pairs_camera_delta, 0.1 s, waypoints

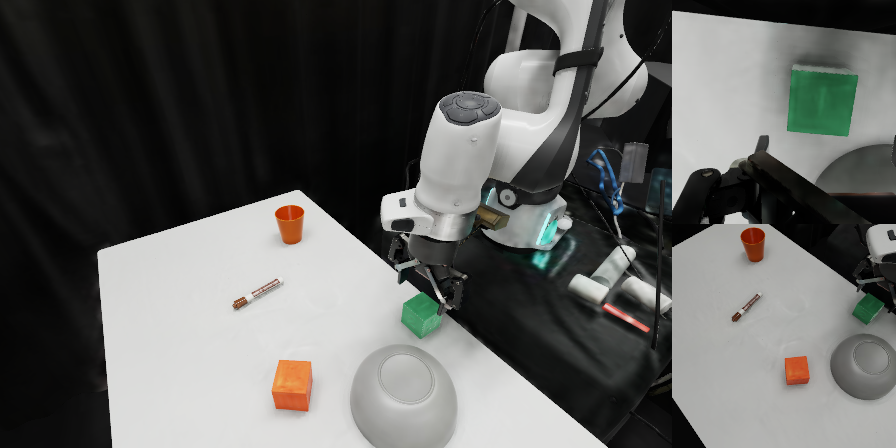R 154 132 616, 0 79 62, 64 48 -61, 85. Camera 554, -2 -83 -56

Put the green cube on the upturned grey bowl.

position x=+12 y=-1 z=+18 rotation rx=-3.2 ry=+2.3 rz=+0.7 grip=-1
